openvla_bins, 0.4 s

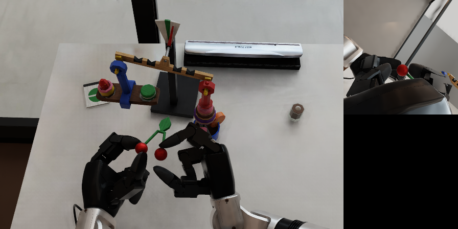R -16 64 605, -97 -19 -14, 20 -98 -9, 29, tips -13 59 126, -14 96 123, -48 37 56. L -49 56 618, 66 -65 -37, -32 -69 64, 18, tips 21 73 121, 24 98 126, 51 42 48. Camera 708, -4 -50 -87

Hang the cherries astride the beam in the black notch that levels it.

128 128 127 128 128 128 70 128 128 128 128 128 128 128 128 128 128 128 128 128 128 128 29 128 128 128 128 128 128 128 128 128
